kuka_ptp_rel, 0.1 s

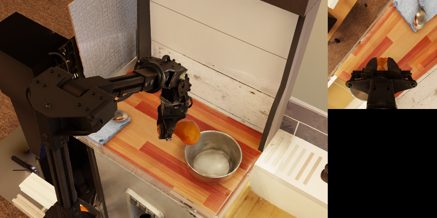R joints 1 6 27 6 62 44, 275 21 87, -4 10 -99, 75 67 4, 22. Camera -174 -297 775, 54 38 -75, 58 -82 0

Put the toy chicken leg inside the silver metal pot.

PTP_REL {A1 -3.67, A2 2.44, A3 -1.70, A4 1.81, A5 1.21, A6 -4.45}
GRIP(0.0)
